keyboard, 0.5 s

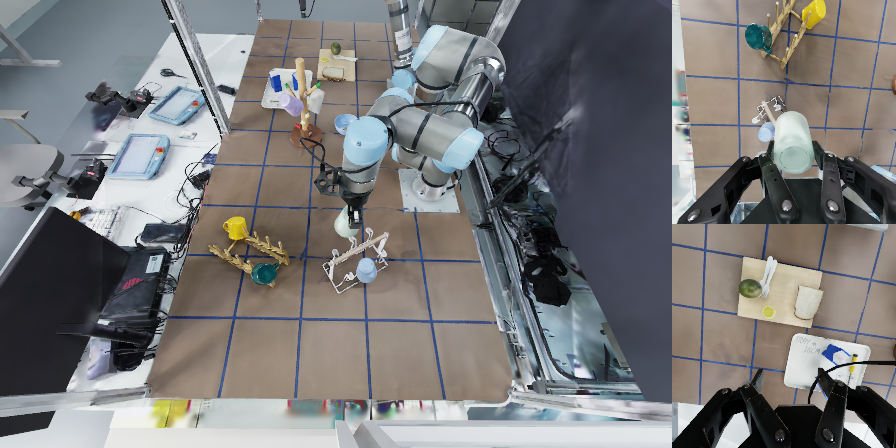R -162 709 1722, 1 100 -1, 15 -1 -99, 83. L 61 641 395, 0 100 9, -5 -9 99, 60. Camera 1015, 2 87 49, 100 -3 0

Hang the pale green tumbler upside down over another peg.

L> a3 r44 w40 x40
